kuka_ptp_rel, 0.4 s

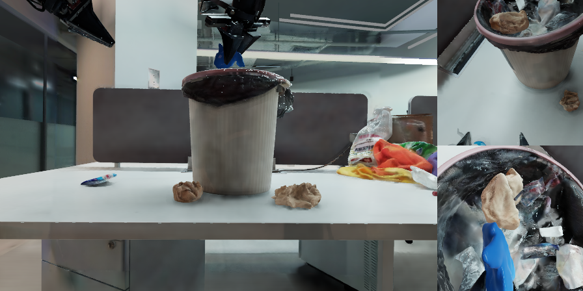R joints 33 117 135 -61 9 -16, 470 -25 299, 66 26 -70, 61 -74 30, 14. L joints 4 93 99 -51 43 51, 422 227 318, 56 -63 -53, -81 -54 -22, 35. Camera -47 -18 112, 100 3 -1, 3 -100 2

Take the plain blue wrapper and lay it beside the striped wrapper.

R: PTP_REL {A1 0.25, A2 -5.14, A3 -8.73, A4 9.21, A5 -12.08, A6 -6.86}
R: GRIP(0.0)
L: PTP_REL {A1 3.14, A2 6.46, A3 14.05, A4 -16.06, A5 12.45, A6 11.71}
